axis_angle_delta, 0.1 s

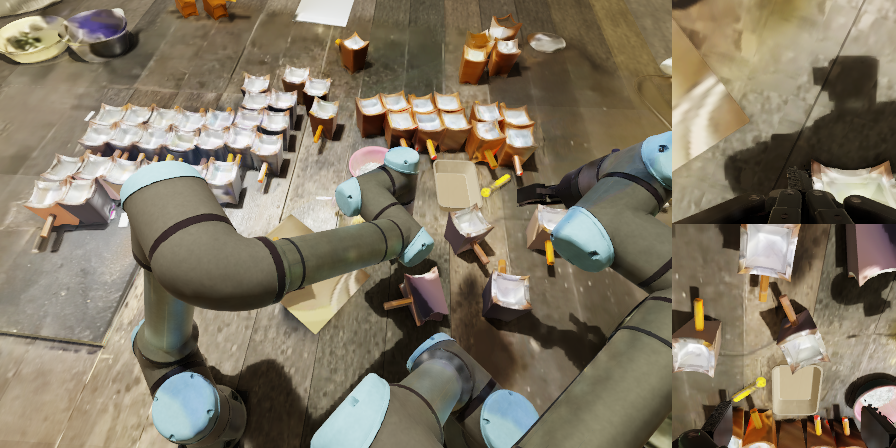R 377 -371 400, 46 1 -89, 0 100 1, 88. L 398 -112 103, -24 -6 -97, 28 -96 -1, 2. Camera -101 21 1009, 55 2 -83, 5 -100 1

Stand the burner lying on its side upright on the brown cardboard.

left position: -0.3 0.9 0.5; rotation: -0.48 0.09 -0.87 10.9; gripper: 3.4
